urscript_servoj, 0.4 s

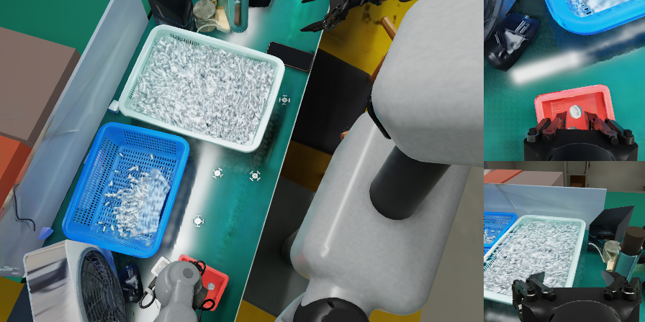R joints 43 -54 -65 123 55 -34 -51, 300 -452 298, 75 31 -58, 38 -93 -1, 89. L joints 138 21 -66 -125 -126 25 -47, 286 270 19, 13 -2 -99, -14 -99 0, 29. Camera 149 207 1109, 14 -27 -95, -89 -45 0
servoj([0.7437, -0.9385, -1.1327, 2.1520, 0.9686, -0.5892, -0.8984]) # right
rq_move(0) # right
servoj([2.4106, 0.3702, -1.1547, -2.1769, -2.1995, 0.4332, -0.8153]) # left
rq_move(171) # left

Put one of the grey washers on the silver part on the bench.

servoj([2.4155, 0.3744, -1.1510, -2.1726, -2.1974, 0.4250, -0.8102]) # left
rq_move(173) # left
